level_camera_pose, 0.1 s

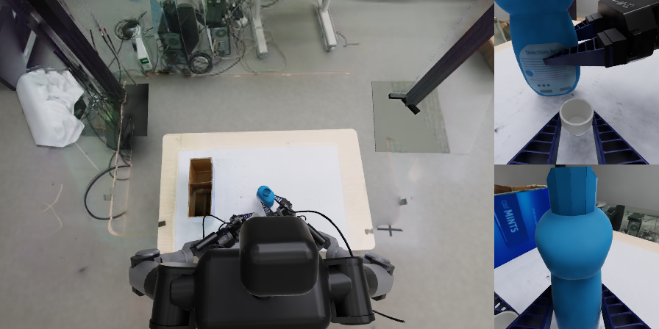R 97 1298 273, -66 20 72, 74 0 67, 49. L 52 1340 195, 76 31 57, 60 0 -80, 37. Camera 1389, 1 95 31, 100 -1 0
R524824318434520572574500567049 L513835299576531557560500420037

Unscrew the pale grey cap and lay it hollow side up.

R524825318434520572574500567009 L513837298576531557560500420000
